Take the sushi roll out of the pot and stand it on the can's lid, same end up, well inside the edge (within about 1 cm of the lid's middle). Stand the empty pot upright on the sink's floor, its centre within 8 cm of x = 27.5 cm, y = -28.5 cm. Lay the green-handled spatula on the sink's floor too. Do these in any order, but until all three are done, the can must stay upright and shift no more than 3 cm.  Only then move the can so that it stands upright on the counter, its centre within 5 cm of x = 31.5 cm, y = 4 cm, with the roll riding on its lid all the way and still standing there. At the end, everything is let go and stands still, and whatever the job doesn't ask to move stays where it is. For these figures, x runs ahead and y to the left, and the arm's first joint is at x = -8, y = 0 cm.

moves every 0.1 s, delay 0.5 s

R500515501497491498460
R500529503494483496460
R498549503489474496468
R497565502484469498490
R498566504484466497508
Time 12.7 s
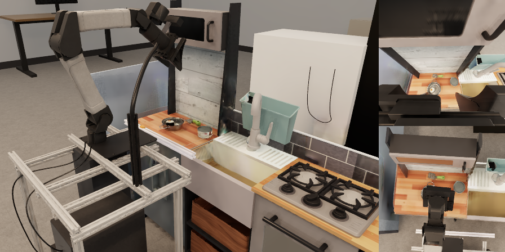C524 R486575559558565550565501424074

R499565507485464496500
R498563507485463495500
R499560508485462495500
R504551512486462493500
R509543516488462491500
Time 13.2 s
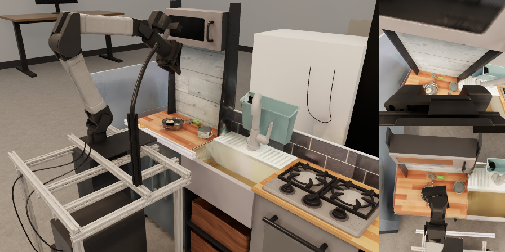C524 R489585562550563560582487444027

R511538518489462490500
R515532520491462489500
R518531522491463489500
R519535523491463490500
R518539521490464490500
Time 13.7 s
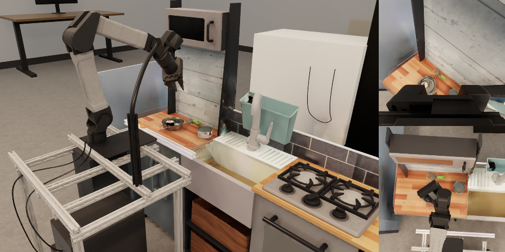C524 R491604567527570565596473489026

R516540520491464490500
R511539514494474493500
R506539510497483496500
R500529505499491499500
R497520502499495501500
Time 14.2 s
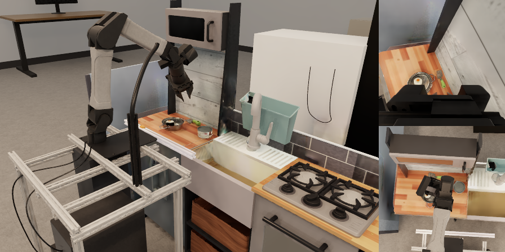C524 R499616575506577563586464536026

R494515500499497503500
R493515499499498504500
R493516498499499504500
R493516498498499504500
R493515497498499504500
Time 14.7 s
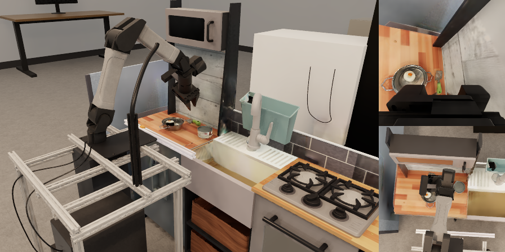C524 R504625579500580560573459555026

R494512497498500504500
R495508497499500503500
R495505497
R496504497
R497503498
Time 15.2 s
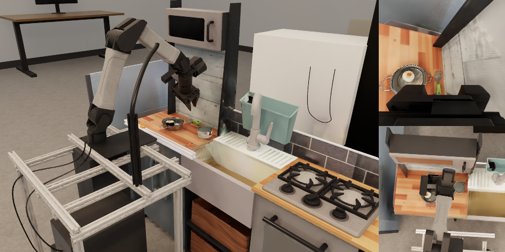C524 R504626580499580560572459556026

hold
hold
hold
hold
R507508498
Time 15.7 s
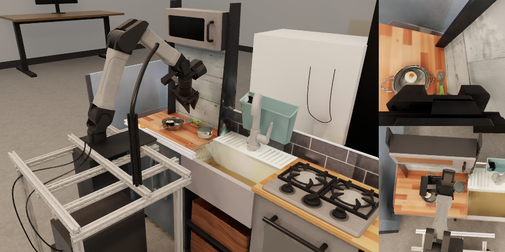C524 R503628579497580560573461556026

R514517496
R517524499
R519523502
R516509504501500497500
R513498504502500496500
R514491505503500496500
R513490504503501496500
R513490504502501496500
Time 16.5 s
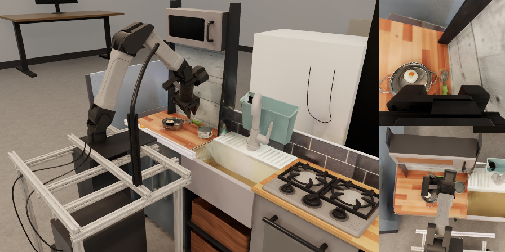C524 R504637578494581558574465557026

R513490504502501496500
R512491503502501496500
R510493502502501497500
R506496501
R503497501
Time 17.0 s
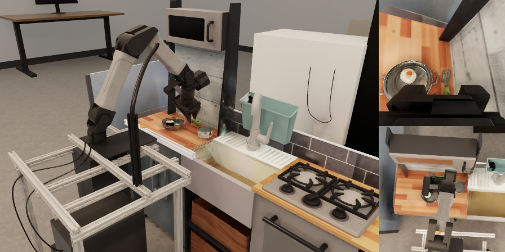C524 R504639579493581558574465557026

R501498501
hold
hold
hold
hold
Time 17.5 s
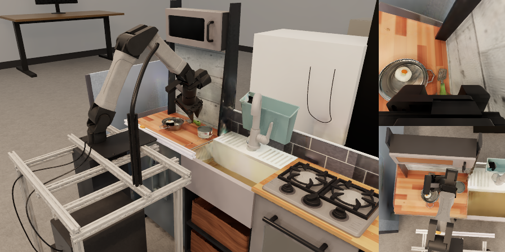C524 R507637579496580560574462556026

R500503501
R501508501
R501512501
R500517500
R498521500498500503500
R499521500498500502500
R499515500
R498510500
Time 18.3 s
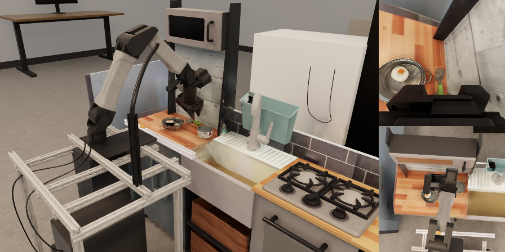C524 R508637580498579561573459555026

R498507499
R497507499
R497507499
R497507499
R497507499
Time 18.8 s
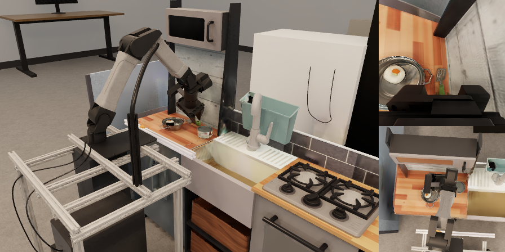C524 R509641581498580561573460555026

R498505499
R499503499
hold
hold
hold
R499501500500500501474
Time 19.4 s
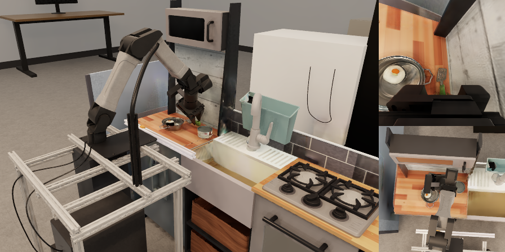C524 R509643580497580560573461556026

R499501500500500501474
R499500500500500501483
R499500500500499500484
R499500500500499500484
hold
hold
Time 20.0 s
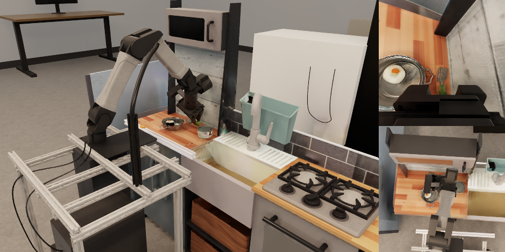C524 R509643580497580560573461556017

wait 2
R499480497501500499490
R499460494502500498490
R490450483501508501490
R488441476501517501490
R488443468500528503490
R487456462497536507490
R493471453496541510490
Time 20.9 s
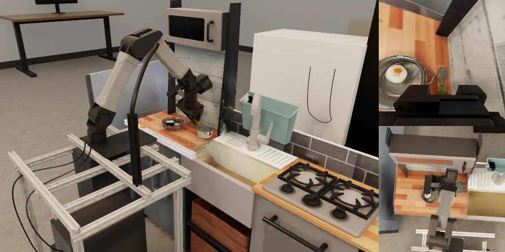C524 R506643578493582557574466558017

R498480446495543511490
R507487438495544511490
R513491436496544510490
R519494437496544509490
R522495440496543509490
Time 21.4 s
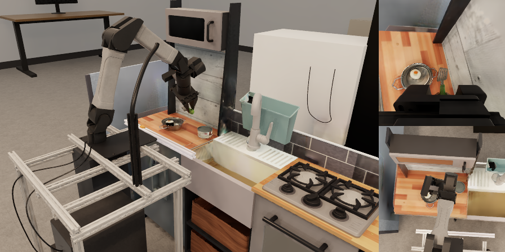C524 R501624570505582556588470536017

R522494442496542508490
R525492444497542506490
R524497446496542507490
R520502447496542508490
R518512454496538507490
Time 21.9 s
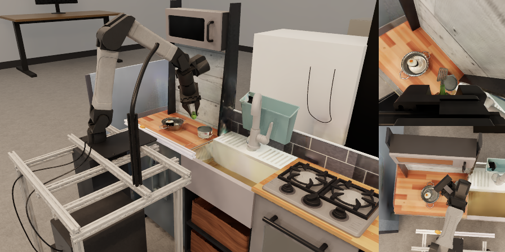C524 R505623546518589542598487487017

R516519460497534506490
R508540470497523505490
R502557478498514504490
R495568486499508504490
R487575489499505506490
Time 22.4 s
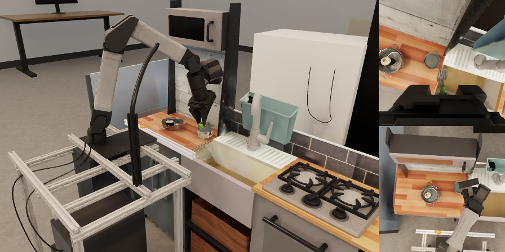C524 R513624525525593526581495441017

R489568492499504504490
R491559493499503503490
R493542494499503502490
R492530493499503502490
R500519495499503500490
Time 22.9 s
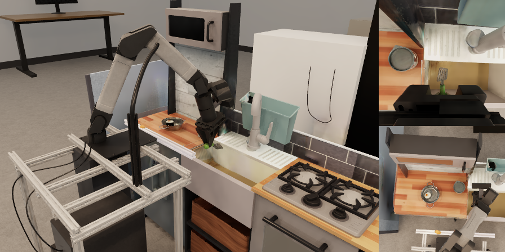C524 R517646519526595520569496428017

R508513496500503497490
R506509496500503498490
R504504496500503499490
R503501496500503499490
R504500495500503499490
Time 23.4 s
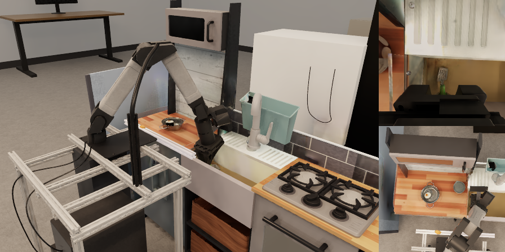C524 R517664518524595519569497428017

R504500496500503499490
R504500496500503499490
R503500496500503499490
R503499497
R502499498
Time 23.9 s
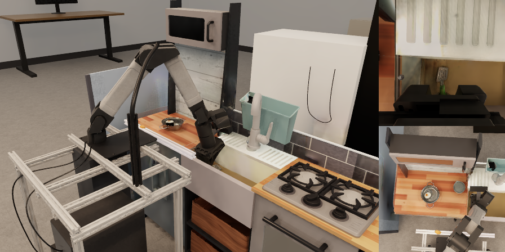C524 R517666518525595519569497428017

hold
hold
hold
hold
R501499500500500499520
R501499500500500500520
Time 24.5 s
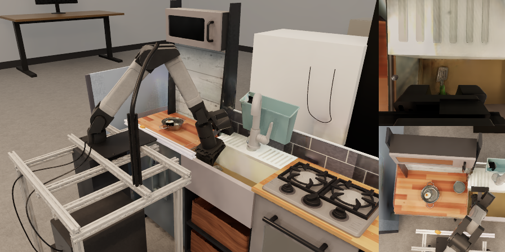C524 R518666517526595519567496426017

R500499500500500500519
hold
hold
hold
hold
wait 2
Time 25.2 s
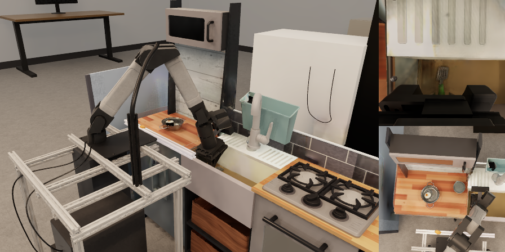C524 R518666517527595519567496426035

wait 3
R508476502500500497500
R516453504501500494500
R518427504501500491500
R521408506502499489500
R514402508504498488500
R506406510507496487500
R484426524510494489507
R467443538513492491507
